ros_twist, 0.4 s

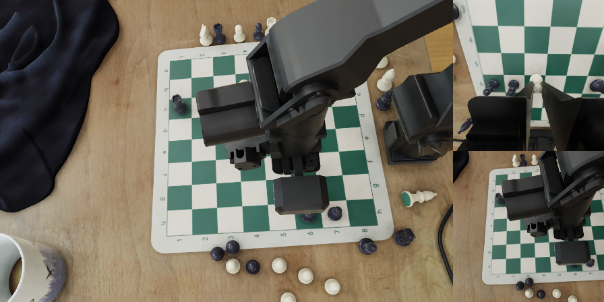R 177 27 50, -1 0 -100, 2 -100 0, 9. Camera 221 204 563, 9 -35 -93, -99 1 -10

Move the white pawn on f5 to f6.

twist: {linear: {x: -0.018, y: -0.001, z: -0.003}, angular: {x: 0.00, y: 0.00, z: 0.00}}
gripper: {position: 0.000}
